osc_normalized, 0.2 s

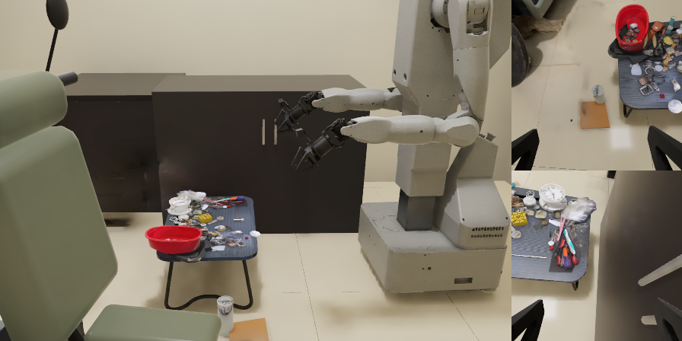R 588 -308 365, 77 -11 -63, 0 -98 18, 89. L 591 294 375, 78 10 -62, 0 -99 -15, 89. Base. Head 0 75. Camera 844 1864 943, -6 -94 -34, -100 7 0

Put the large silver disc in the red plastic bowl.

[0.000, 0.000, 0.000, 0.000, 0.000, 0.000, -0.98, 0.000, 0.000, 0.000, 0.000, 0.000, 0.000, -0.98, 0.061, 0.000, 0.000, 0.000, 0.000]
